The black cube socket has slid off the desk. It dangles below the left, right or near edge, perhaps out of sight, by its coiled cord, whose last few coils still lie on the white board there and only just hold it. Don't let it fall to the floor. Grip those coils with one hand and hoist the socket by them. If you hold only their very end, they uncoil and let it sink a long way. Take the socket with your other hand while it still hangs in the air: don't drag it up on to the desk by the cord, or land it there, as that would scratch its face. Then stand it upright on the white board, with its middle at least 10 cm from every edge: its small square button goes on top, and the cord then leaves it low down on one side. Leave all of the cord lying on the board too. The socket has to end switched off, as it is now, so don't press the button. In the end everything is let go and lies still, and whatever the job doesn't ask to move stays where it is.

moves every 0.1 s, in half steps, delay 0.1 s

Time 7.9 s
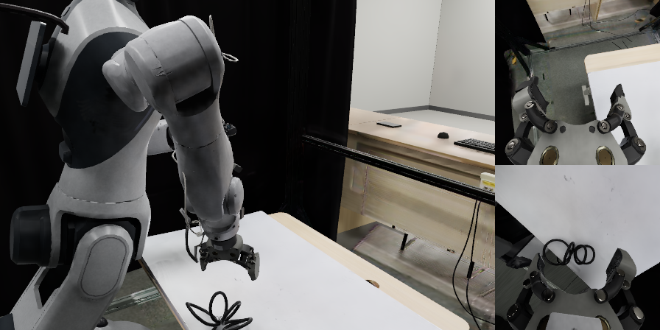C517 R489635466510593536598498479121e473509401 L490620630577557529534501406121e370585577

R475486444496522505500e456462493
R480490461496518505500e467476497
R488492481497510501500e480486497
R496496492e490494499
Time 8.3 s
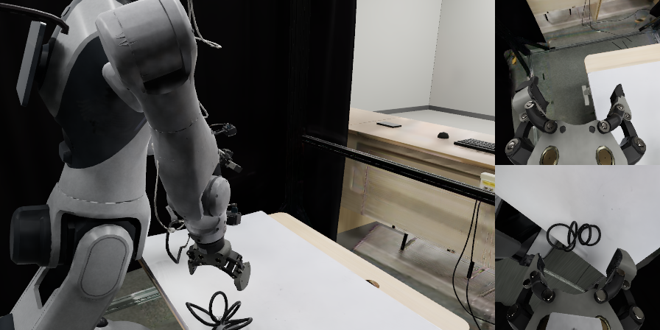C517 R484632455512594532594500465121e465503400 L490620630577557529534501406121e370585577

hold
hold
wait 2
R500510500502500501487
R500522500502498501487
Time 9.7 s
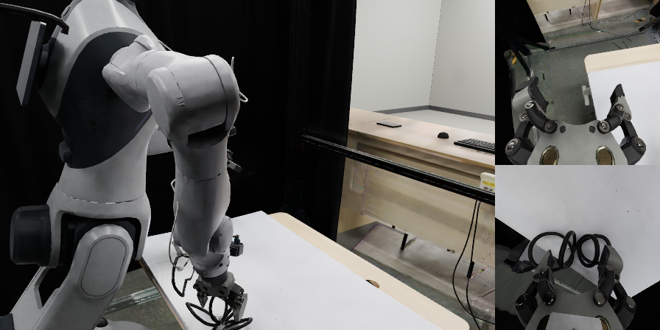C517 R486654459512594532594500466087e480522403 L490620630577557529534501406121e370585577

R499512504499500502460
R497504501499500502460
R500502500500500500460
R500500500500500500460
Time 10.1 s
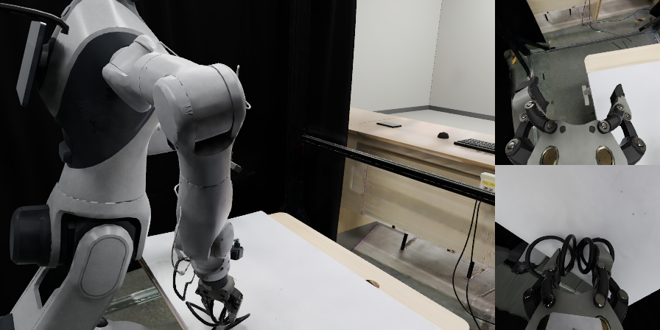C517 R485656460511594532594500467050e482525405 L490620630577557529534501406121e370585577

R500500500500500500460
R500502500500500500471
R500502500500500500488
hold
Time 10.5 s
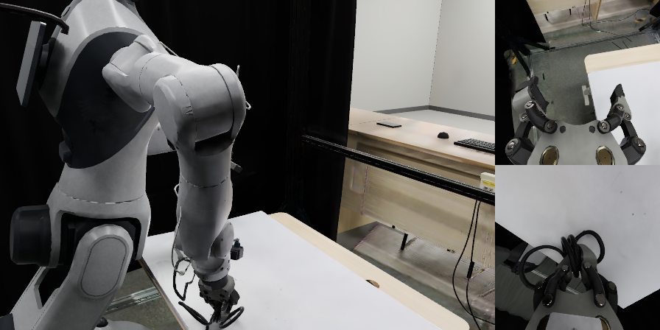C517 R485656460511594532594500467000e482525405 L490620630577557529534501406121e370585577

hold
hold
hold
hold
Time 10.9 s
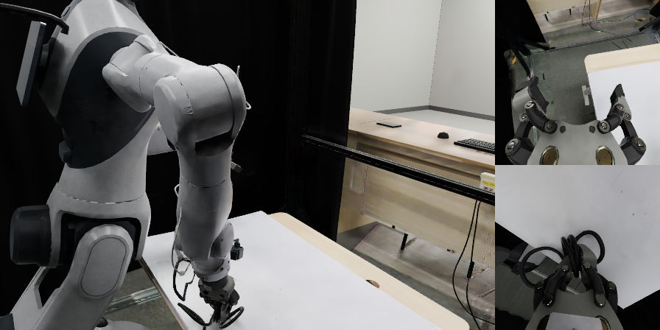C517 R485656460511594532594500467000e482525405 L490620630577557529534501406121e370585577

hold
hold
hold
hold
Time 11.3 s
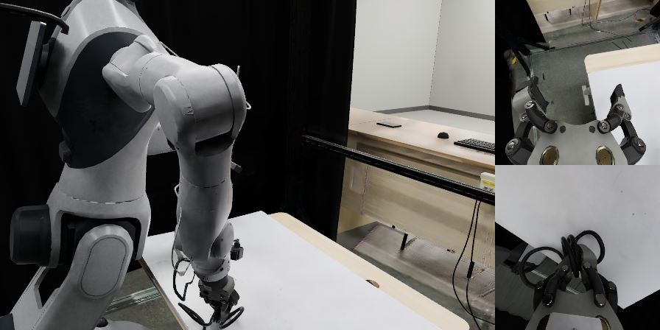C517 R485656460511594532594500467000e481525405 L490620630577557529534501406121e370585577

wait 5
R493492489500502500500
R488486479499506502500
R471468449497512503500
R460452428495518502500
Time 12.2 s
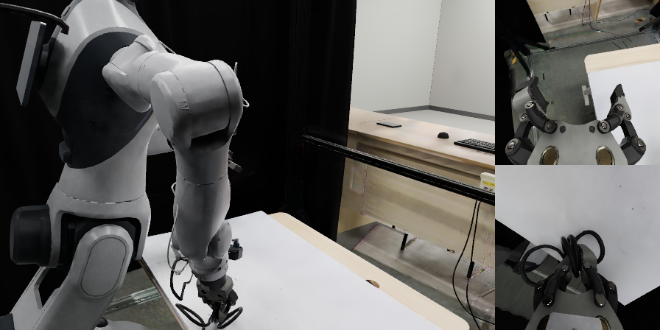C517 R484654457512594531593500464000e479522403 L490620630577557529534501406121e370585577

R457434400492526506500
R464418387491530507500
R489404377489538507500
R510398376487544508500
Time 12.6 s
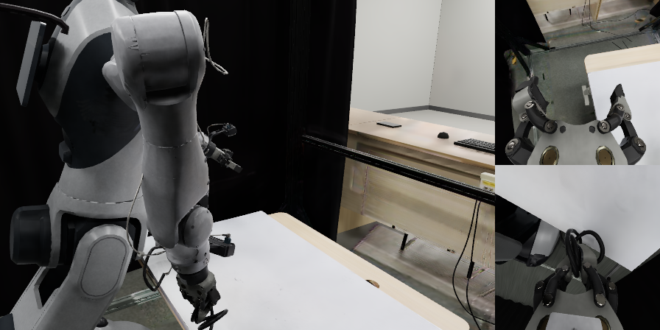C517 R476641439512596525585503447000e466504401 L490620630577557529534501406121e370585577

R537396377488550504500
R550396378488552504500
R557400370490554503500
R563404365494554500500
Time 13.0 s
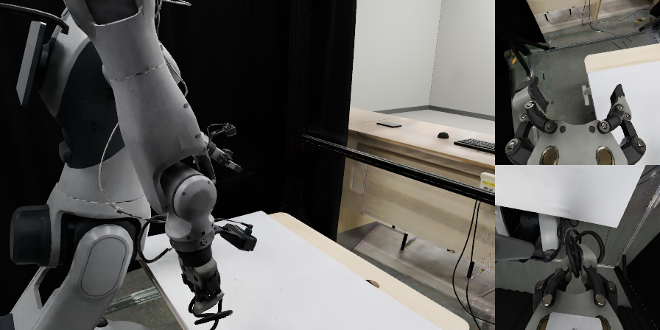C517 R482621416512598515560505420000e451484405 L490620630577557529534501406121e370585577

R565408360495556496500
R566410358496556494500
R568408369495558490500
R570404381494560487500
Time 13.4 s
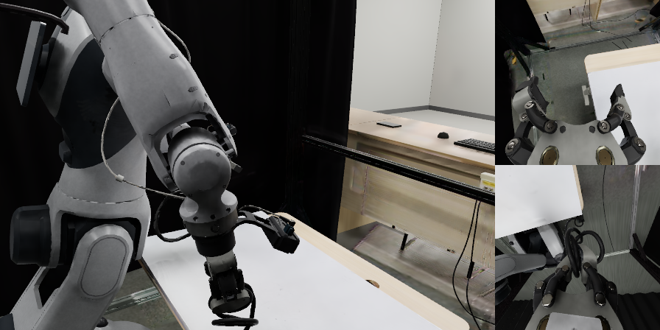C517 R495603389518598507521503402000e445476410 L490620630577557529534501406121e370585577

R571394408495558485500
R574386424493556485500
R578374454491550484500
R580364471489546483500
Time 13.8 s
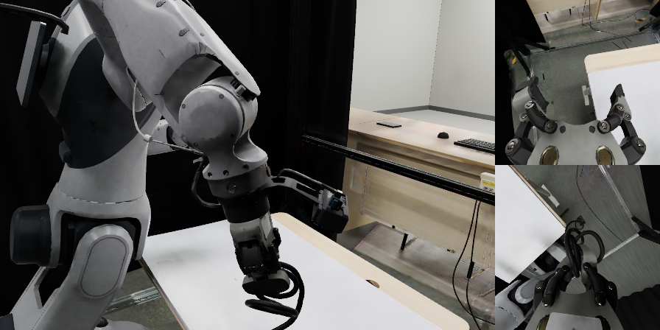C517 R510582372528596494477500403000e444471414 L490620630577557529534501406121e370585577

R584356498488540485500
R584352513488536487500
R582354531488528487500 L501500498
R577360540488524487500 L500500494498502499500
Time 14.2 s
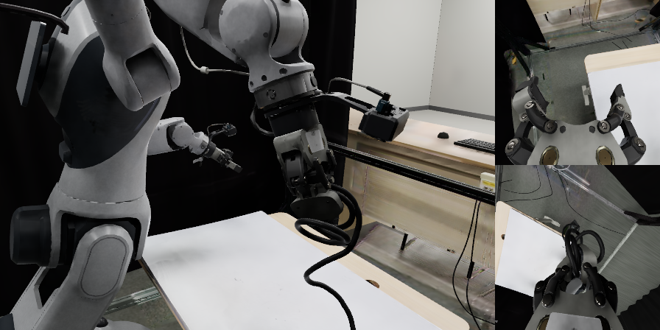C517 R526554372532592478448498414000e444463423 L490620630577557529534501406121e370585577

R572368555487518489500 L502500477495506496500
R568372567487512489500 L503502463492510493500
R560380581491504490500 L503502444489516490500
R557384590492498493500 L504502429486520486500
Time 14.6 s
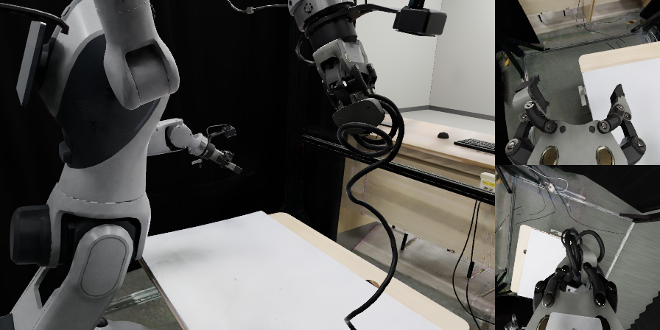C517 R540529384535588467437496422000e446457433 L491620625581555521529495404121e369585576

R544394603494490494500 L502502422484522486500
R534402614496482494500 L502504418484522486500
R513420626498476495500 L502506418483522488500
R501432634499470497500 L500512417481524487500
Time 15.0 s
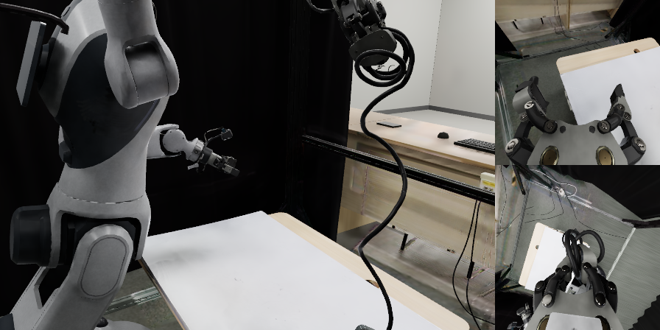C517 R548510406541586469444497417000e445452443 L493619608589546502512482402121e365584574

R481456648502464501500 L501512420481524487500
R471470658503460499500 L501514420481524487500
R455484669502462501500 L502510418481524487500
R445490673503464503500 L501512420481524487500
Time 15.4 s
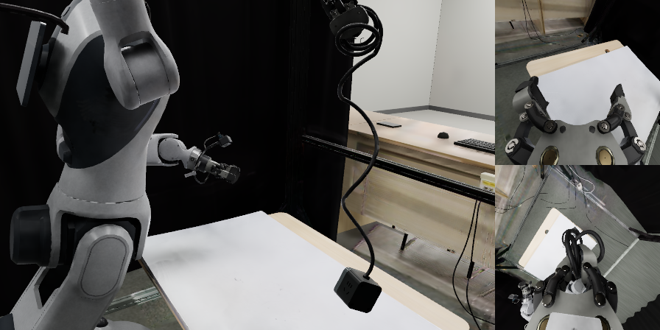C517 R544503437547587482466499406000e436451449 L493620591592535480491469405121e363583574

R444494669502466505500 L504508418482524485500
R446496659500468506500 L505508421481524487500
R446498651499470508500 L505508419481524487500
R448498645501472509500 L507506420482522485500
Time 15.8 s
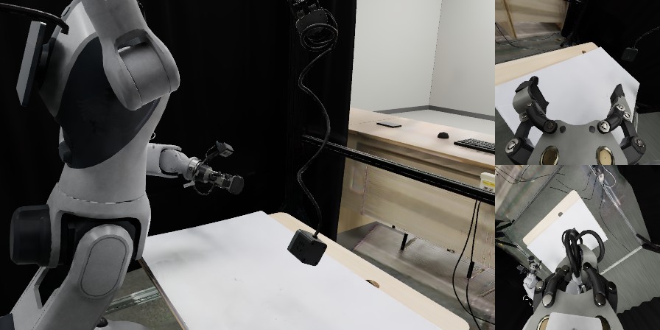C517 R533502472545589496489501401000e429452454 L494620574589520460470459414121e366584576

R452498636501476509500 L506508417482524485500e527504533
R455498626499478508500 L505508419483524488500e531504543
R461498609498480506500 L502510422485524488500
R465498598498484506500 L502506422485522488500
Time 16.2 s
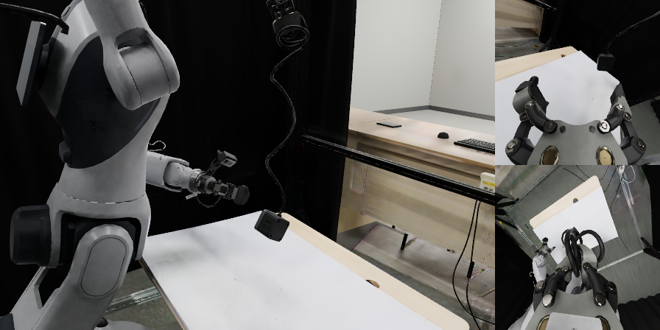C517 R522502499538592504506502400000e429451459 L495621557582504444452453426121e372585580

R473498575498488506500 L505508438488516492500e540504525
R480498561499488504500 L506506453490512492500e535500534
R488500540499492502500 L499508472497510497500
R491500526 L499506485500506500500
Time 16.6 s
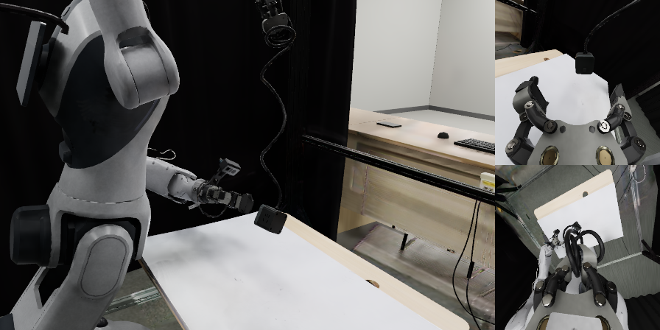C517 R517502514534594507515502401000e431450464 L496621545576493435441451436121e379586584

R496498511 L499504496
R499498504 Le504498518
Le504498518
hold
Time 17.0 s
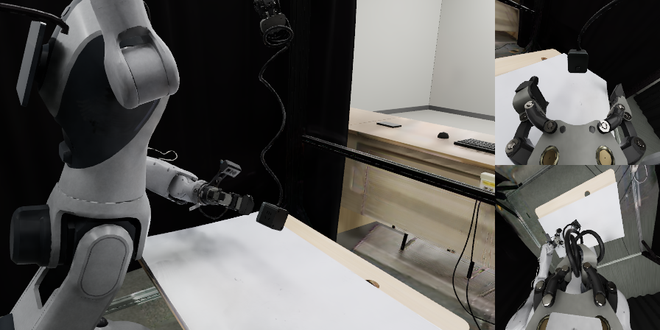C517 R516502516534594507515502401000e432450465 L496621544575493434440451437121e380586585

hold
hold
hold
hold
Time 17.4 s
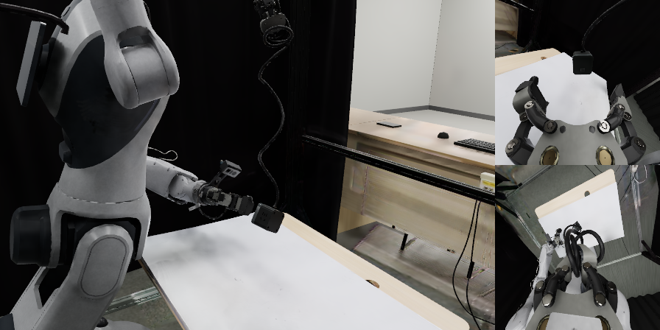C517 R516502516534594507515502401000e432450465 L495622544575493434440451437121e380586586

hold
hold
hold
hold
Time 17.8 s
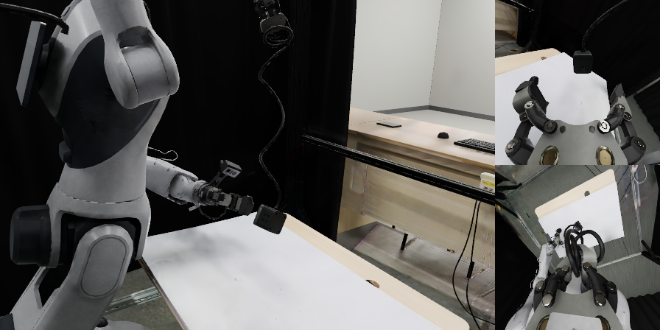C517 R516502516534594507515502401000e432450465 L495622544575493434440451437121e380586586

hold
hold
hold
hold
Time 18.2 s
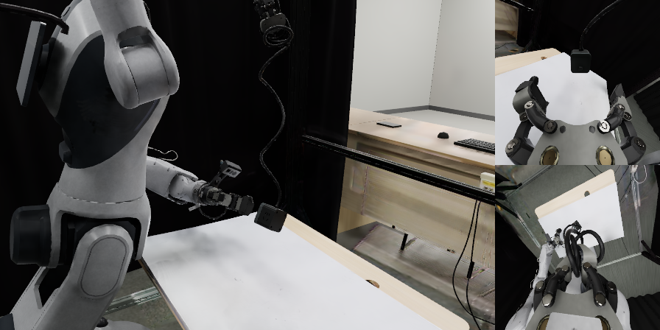C517 R516502516534594507515502401000e432450465 L495622544575493434440451437121e380586586

hold
hold
hold
hold
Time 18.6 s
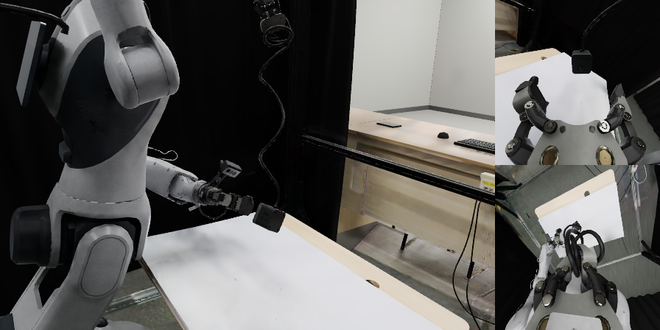C517 R516502516534594507515502401000e432450465 L495622544575493434440451437121e380586586

hold
hold
hold
hold
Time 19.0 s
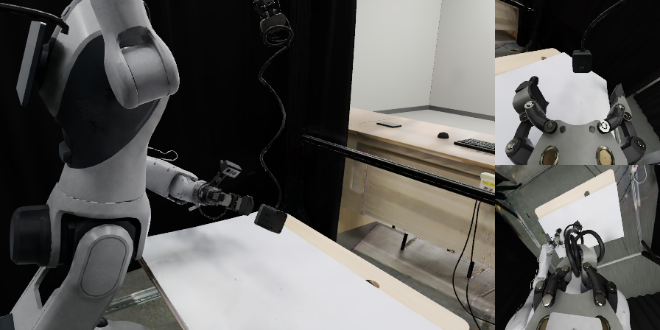C517 R516502516534594507515502401000e432450465 L495622544575493434440451437121e380586586

hold
hold
hold
hold
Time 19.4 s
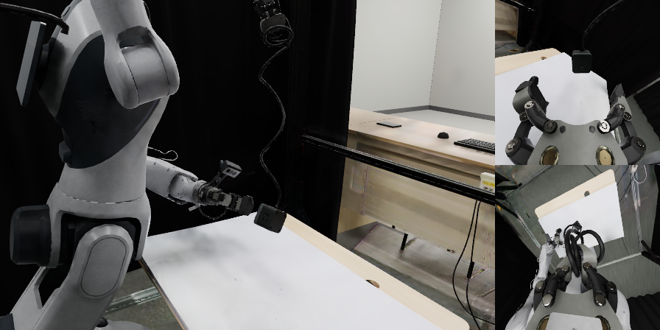C517 R516502516534594507515502401000e432450465 L495622544575493434440451437121e380586586

hold
hold
hold
hold
hold
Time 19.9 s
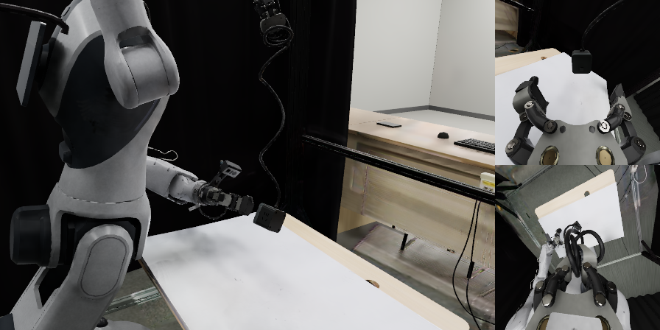C517 R516502516534594507515502401000e432450465 L495622544575493434440451437121e380586586

hold
hold
hold
hold
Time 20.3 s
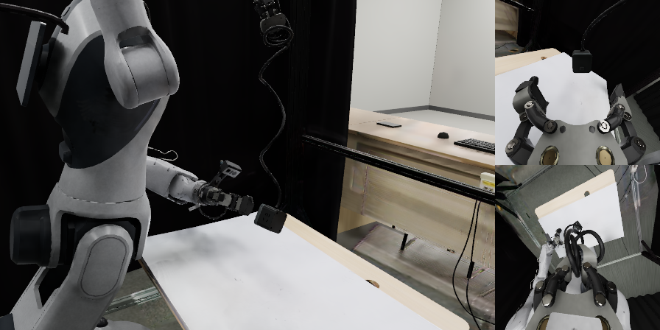C517 R516502516534594507515502401000e432450465 L495622544575493434440451437121e380586586

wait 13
L509500486499498497500
L520500473497496497500
L537500443496494494494
L552500425494492492494e557506471
L557498418494496494491e567502473
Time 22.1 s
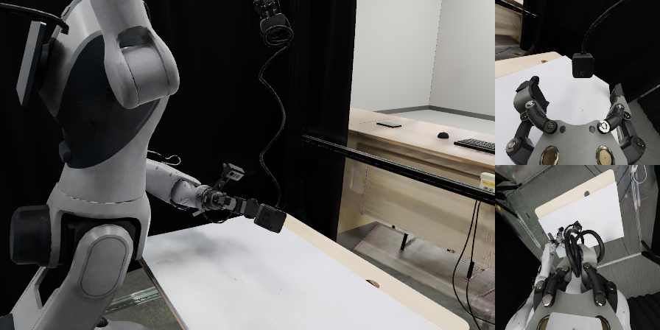C517 R516502516534594507515502401000e432450465 L501622537578489438442451435118e385587582

L554498426498500495494
L556496437499498497490
L554498443500500500493
L538498460500502500494
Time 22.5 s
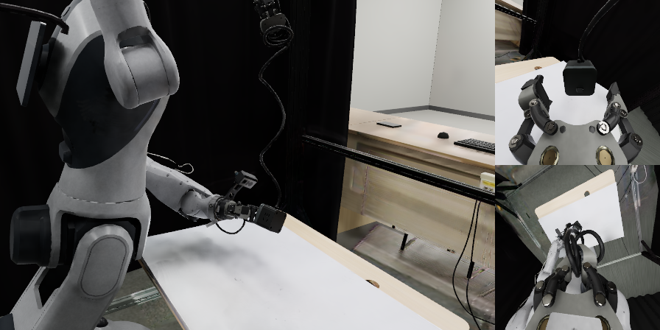C517 R516502516534594507515502401000e432450465 L513622523579486440442452435107e398586576

L523498476
L510500491500500500460
L504498495500500500460
L501500498500500500460
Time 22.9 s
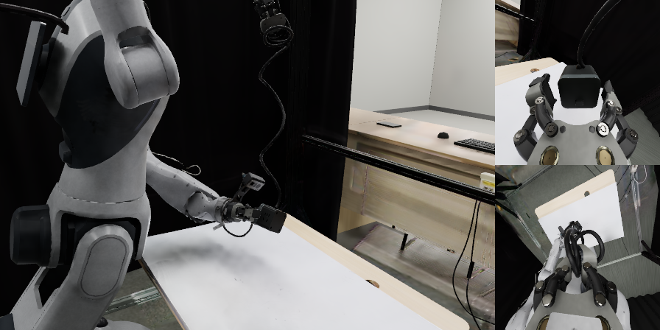C517 R516502516534594507515502401000e432450465 L517622519578486439441452435081e404585573

L501500498500500500460
L501498498500500500460
L501498498501500498460
L501498498501500498460
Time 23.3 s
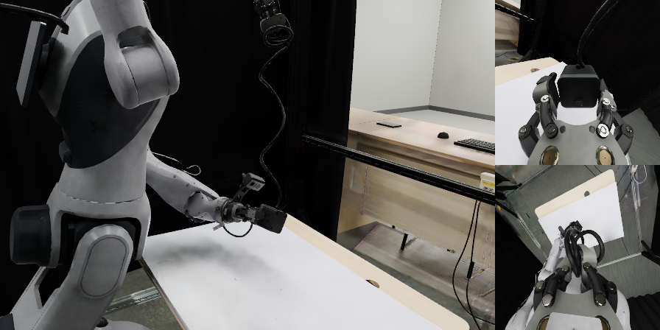C517 R516502516534594507515502401000e432450465 L517622519578486439441452435070e404585573

hold
hold
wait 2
R501504498 L498502499501500503490
R501508498 L497502501
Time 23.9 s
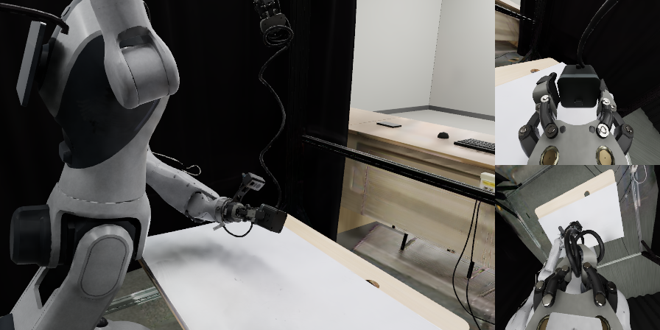C517 R516502516534594507515502401000e432450465 L517622519578487439441452435070e403585573

R507530492499496502500 L494502511507500509490
R511550487501494504500 L490508517514500515490
R514578478500492506500 L485508524519498519490
R519598471500492506500 L483514524523498525490
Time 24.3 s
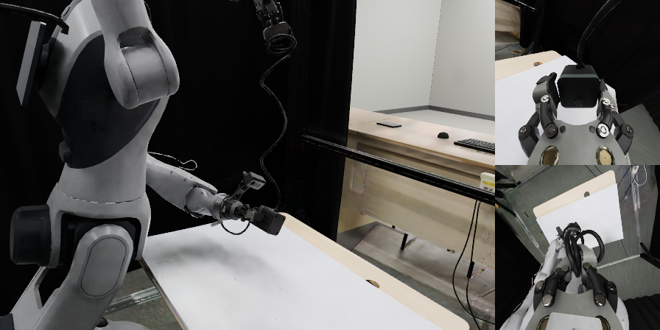C517 R519509514534594508519502402000e434449463 L515625521579499438446452431070e398586574

R519612464497490508500 L481510525523498525490
R519616464497490508500 L482508526524498523490
R519618464499490508500 L482508526523498525490
R519618464499490508500 L483506524523500525490
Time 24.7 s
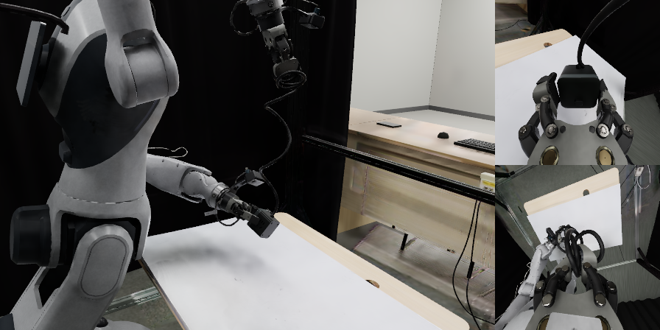C517 R524529508532594510526501403000e442449459 L512630526577526442456456422070e389587576

R517620466499490510500 L483506524523500525490
R517620466497490509500 L483508524524498523490
R514622467497490509500 L484508522524500523490
R511622468499490510500 L483508519525500526490
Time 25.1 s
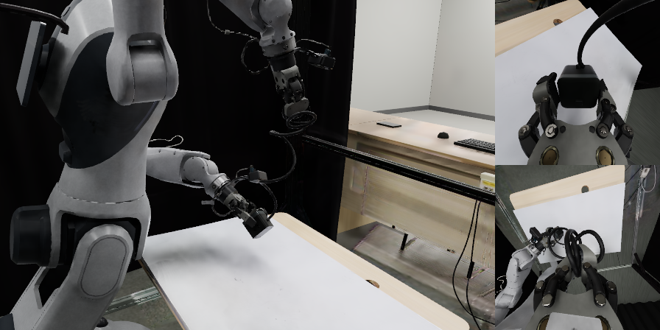C517 R530552502529595511534500406000e456450457 L508634532570551450465463414070e387587577

R509624469499490510500 L486504522525500526490
R506624470497490508500 L489502519524500523490
R501626473497490509500 L491504520524500523490
R499626474499490510500 L489504519524502523490
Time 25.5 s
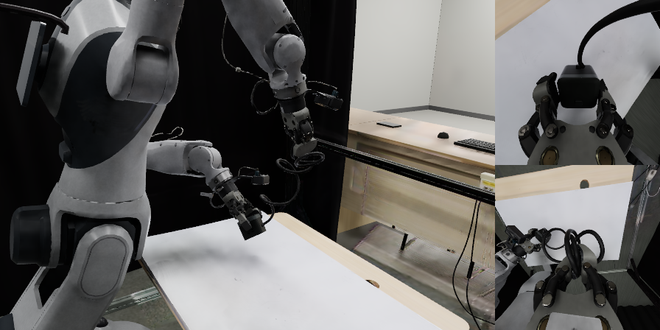C517 R534575496525596512542500409000e475455458 L503639537556573462472473408070e390587578

R502626475497492508500 L491504518522502523490
R500626477497492508500 L490506517522500523490
R495626479497490509500 L490514516520500520490
R495626479497490509500 L489518513520500520490
